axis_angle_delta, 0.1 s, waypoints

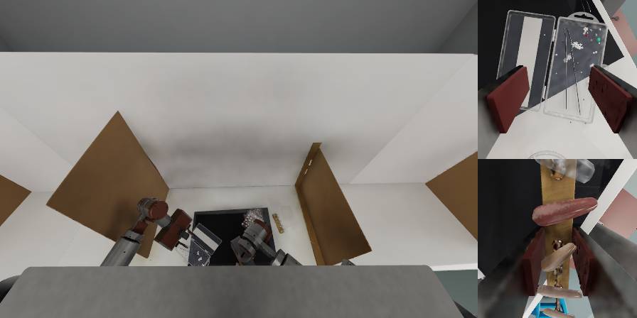R 199 -36 74, 1 0 -100, -86 -51 -1, 21. L 287 228 108, -18 -39 -90, -90 44 -1, 50. Base. Camera 63 -3 970, 66 -1 -75, -1 -100 1

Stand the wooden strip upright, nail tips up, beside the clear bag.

right position: 4.9 -1.0 1.0; rotation: -0.06 0.47 0.88 0.7; gripper: 0.0
left position: 0.1 0.0 -0.1; rotation: 0.87 0.48 0.12 0.6; gripper: 5.1
base: 0.0 0.0 0.1
